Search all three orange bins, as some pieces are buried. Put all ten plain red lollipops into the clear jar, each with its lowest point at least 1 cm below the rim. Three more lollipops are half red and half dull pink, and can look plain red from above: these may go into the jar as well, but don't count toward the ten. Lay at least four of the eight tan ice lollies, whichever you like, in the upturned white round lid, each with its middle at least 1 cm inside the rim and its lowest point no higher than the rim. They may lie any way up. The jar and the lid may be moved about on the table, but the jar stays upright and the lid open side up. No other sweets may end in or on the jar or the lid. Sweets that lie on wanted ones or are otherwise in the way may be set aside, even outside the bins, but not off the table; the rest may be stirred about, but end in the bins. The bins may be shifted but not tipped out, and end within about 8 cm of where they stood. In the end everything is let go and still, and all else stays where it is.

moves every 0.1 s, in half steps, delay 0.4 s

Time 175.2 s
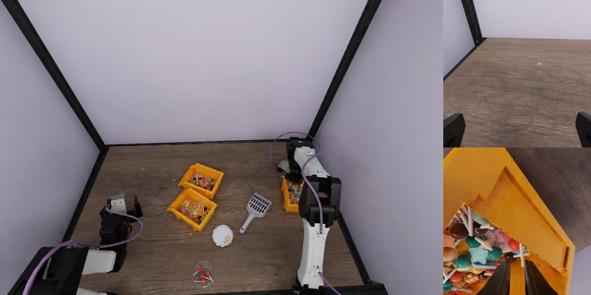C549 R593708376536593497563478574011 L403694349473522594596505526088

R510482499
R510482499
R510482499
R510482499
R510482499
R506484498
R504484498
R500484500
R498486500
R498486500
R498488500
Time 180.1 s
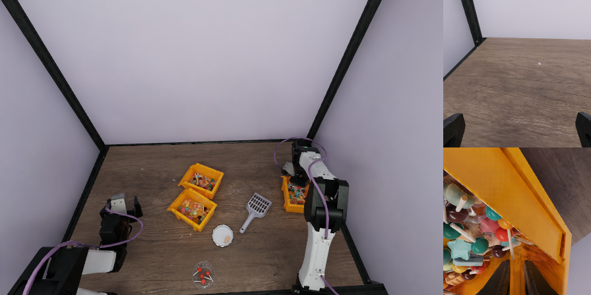C549 R598708375539592503562471573011 L403694349473522594596505526088

R500522504
R500516504
R498516502
R498518502
R498518502
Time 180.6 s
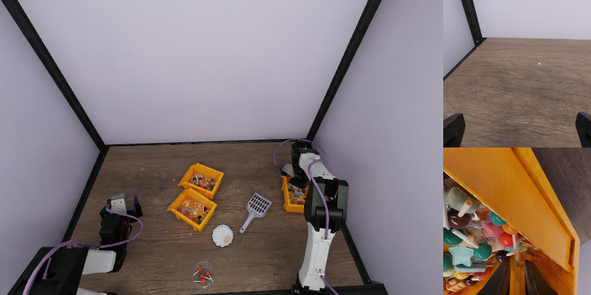C549 R598710375539592504562471573011 L403694349473522594596505526088

R498518502
R498518500
R498518500
R498518500
R496518500
R496518500
R498518500
R498518500
R498518500
R498518500
R498518500
R498518500
R496518500
R498516500
R498516500
R498516500
R498516500
R498516500
R498516500
R498510500
R498510500
R498510500
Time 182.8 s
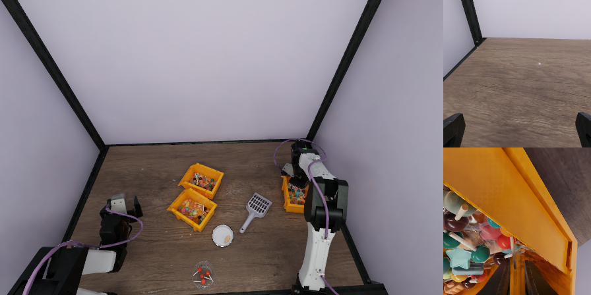C549 R598711375539592504562471573011 L403694349473522594596505526088

R498510500
R498510500
R498508500
R498508500
R498508500
R498508500
R498508500
R498508500
R498508500
R498506500498500502495
R498504500500500502495
R498500502500500502495
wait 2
